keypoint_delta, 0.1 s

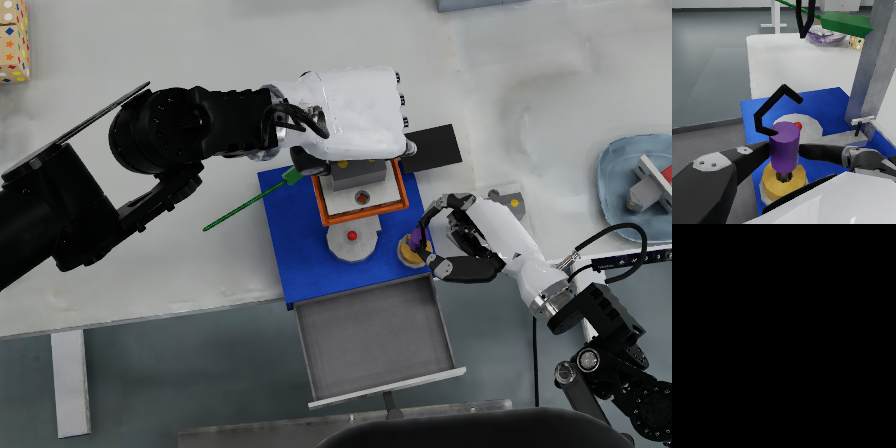R 95 1072 302, -97 24 4, 4 0 100, 19, tips -15 124 191, -16 171 200, -26 128 150, -48 134 144, -69 139 137. L 20 875 323, 7 98 -20, 97 -2 23, 51, tips 57 120 194, 59 192 202, 60 135 146, 80 139 136, 101 145 128. Camera 1181, 0 96 29, 100 0 0

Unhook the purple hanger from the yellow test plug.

R499500500501499520499499482t500500500i500500500 L499508498480501493513499501t500499500i500500500
